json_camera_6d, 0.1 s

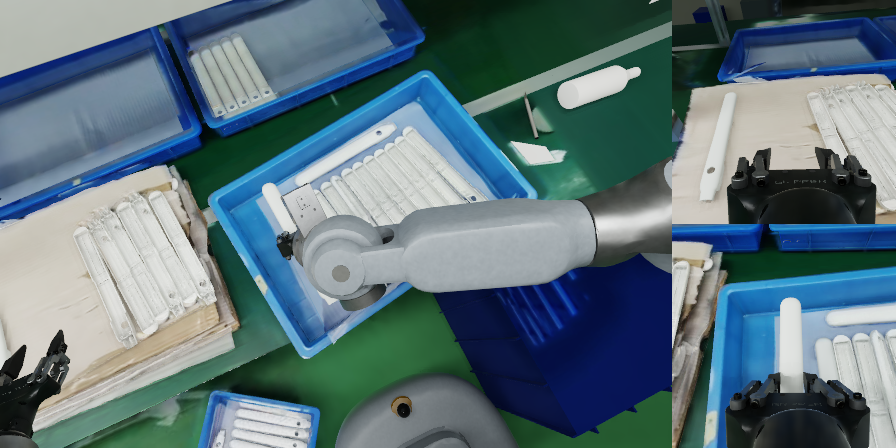R -82 13 696, -30 -9 95, 85 -47 23, 27. L -467 187 576, -36 -47 80, 90 -38 19, 54. Camera 760, -1 -32 -95
{"right": {"position": [-0.082, 0.013, 0.696], "rotation": [-0.423, -0.879, -0.219, 0.855, -0.468, 0.225], "gripper": 0.027}, "left": {"position": [-0.467, 0.187, 0.576], "rotation": [-0.220, -0.794, -0.567, 0.905, -0.383, 0.185], "gripper": 0.054}}

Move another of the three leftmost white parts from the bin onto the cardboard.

{"right": {"position": [-0.086, 0.011, 0.683], "rotation": [-0.367, -0.904, -0.218, 0.879, -0.414, 0.237], "gripper": 0.000}, "left": {"position": [-0.437, 0.181, 0.578], "rotation": [-0.201, -0.794, -0.573, 0.913, -0.364, 0.183], "gripper": 0.056}}
